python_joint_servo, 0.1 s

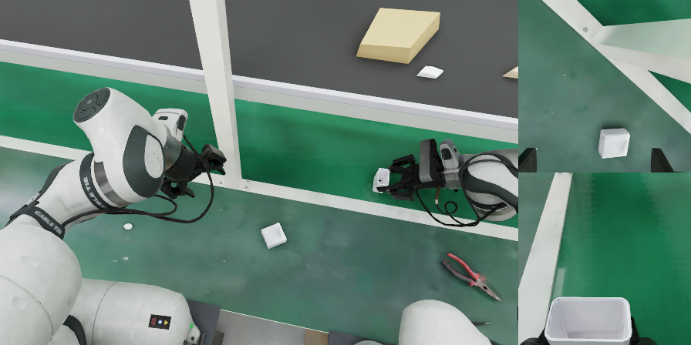R joints -87 72 65 -124 -24 134 -98, 513 -258 51, 3 78 -62, 100 -4 0, 55. L joints 5 -45 -4 -170 -30 128 -20, 320 201 235, 15 -34 -93, 61 -70 36, 89. Camera 5 15 950, 46 9 -89, 20 -98 0
right.servo_j([-1.522, 1.256, 1.134, -2.158, -0.417, 2.337, -1.709])
right.gripper.move(0.055)
left.servo_j([0.094, -0.786, -0.062, -2.959, -0.521, 2.239, -0.345])
left.gripper.move(0.089)

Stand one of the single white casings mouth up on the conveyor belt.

right.servo_j([-1.505, 1.255, 1.140, -2.143, -0.391, 2.298, -1.742])
right.gripper.move(0.016)
